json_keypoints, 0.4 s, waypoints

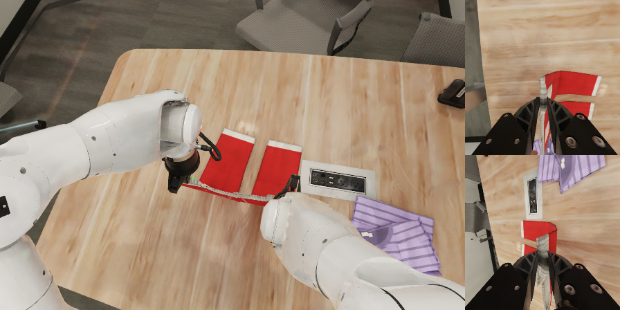R 405 -115 254, 50 0 -86, -86 0 -50, 14. L 406 127 273, 1 0 -100, 100 0 1, 10. Camera 90 -53 1054, 45 10 -89, 21 -98 0
{"right": {"points": [345.1, -114.2, 357.8, 420.2, -114.6, 262.7, 390.5, -114.5, 245.5]}, "left": {"points": [404.8, 127.4, 393.3, 421.2, 127.0, 273.5, 390.7, 127.1, 273.2]}}

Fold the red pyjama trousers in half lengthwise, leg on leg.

{"right": {"points": [334.2, -113.5, 341.3, 396.8, -113.4, 238.5, 379.0, -113.5, 229.5]}, "left": {"points": [386.1, 127.2, 375.2, 396.9, 126.5, 255.2, 376.9, 126.6, 255.1]}}
